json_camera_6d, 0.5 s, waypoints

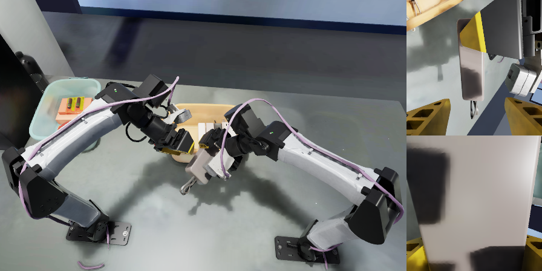R 25 58 767, -64 27 72, -64 -71 -31, 75. L -57 45 698, 65 59 47, 63 -9 -77, 58. Camera 863, 3 -57 -82
{"right": {"position": [0.025, 0.058, 0.767], "rotation": [-0.424, 0.655, -0.626, -0.638, -0.707, -0.307], "gripper": 0.075}, "left": {"position": [-0.057, 0.045, 0.698], "rotation": [0.416, -0.800, 0.432, 0.633, -0.086, -0.769], "gripper": 0.058}}

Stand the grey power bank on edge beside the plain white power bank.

{"right": {"position": [0.022, 0.045, 0.748], "rotation": [-0.396, 0.668, -0.630, -0.594, -0.709, -0.379], "gripper": 0.033}, "left": {"position": [-0.057, 0.044, 0.694], "rotation": [0.413, -0.803, 0.429, 0.626, -0.092, -0.775], "gripper": 0.058}}
